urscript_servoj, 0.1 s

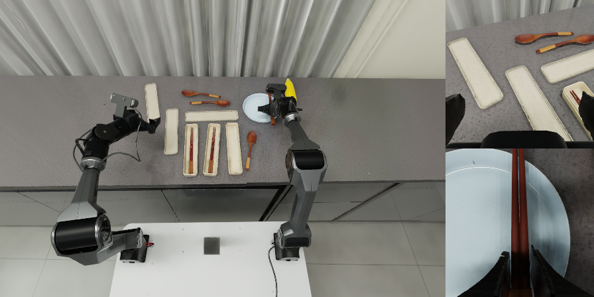R joints 3 115 -95 -1 40 6, 527 -264 30, 56 -1 -83, -3 -100 -1, 13. L joints 9 74 -62 -46 36 53, 385 232 169, 78 -31 -54, -37 -93 1, 97. Camera -134 -23 826, 51 -2 -86, -1 -100 2
servoj([0.0585, 2.0062, -1.6658, -0.0225, 0.7004, 0.1004]) # right
rq_move(221) # right
servoj([0.1567, 1.2927, -1.0737, -0.7957, 0.6336, 0.9280]) # left
rq_move(0) # left

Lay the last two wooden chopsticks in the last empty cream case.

servoj([0.0579, 2.0039, -1.6747, -0.0218, 0.7111, 0.0990]) # right
rq_move(255) # right
